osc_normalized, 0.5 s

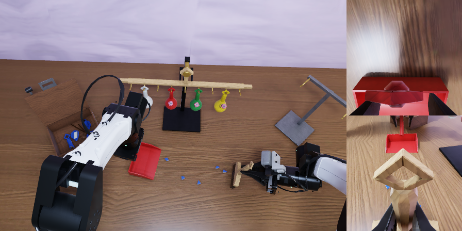R 285 -166 113, 21 94 -26, 97 -22 -1, 14. L 355 189 67, 2 9 -100, 98 -21 0, 48. Camera 66 59 849, 47 -1 -88, 1 -100 2

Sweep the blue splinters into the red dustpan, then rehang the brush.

[0.004, -0.001, -0.003, -0.002, -0.005, 0.000, 1.00, -0.004, 0.009, -0.057, 0.000, 0.000, 0.000, -0.01]
